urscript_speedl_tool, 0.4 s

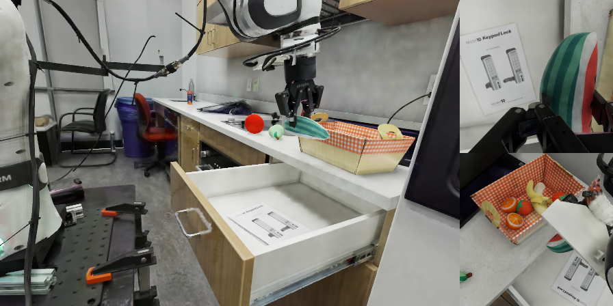R 191 83 595, 17 98 10, 88 -20 44, 45. Camera 396, 2 28 96, 100 -6 0

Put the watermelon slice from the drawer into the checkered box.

speedl(in_tool([-0.004, -0.002, 0.004, 0.00, 0.00, -0.01]), a=5)
rq_move(241)
